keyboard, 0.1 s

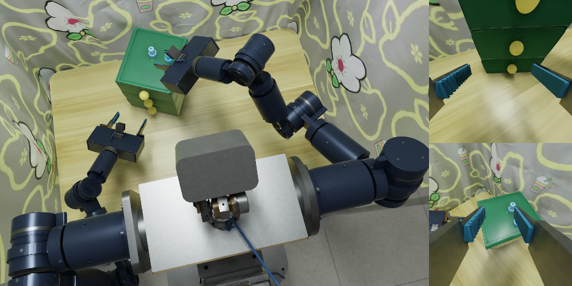R -148 871 480, -68 58 44, 55 1 84, 43. L -288 1093 374, 21 50 84, 97 2 -25, 92. Camera 1227, 0 97 26, 100 0 0

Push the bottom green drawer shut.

esc
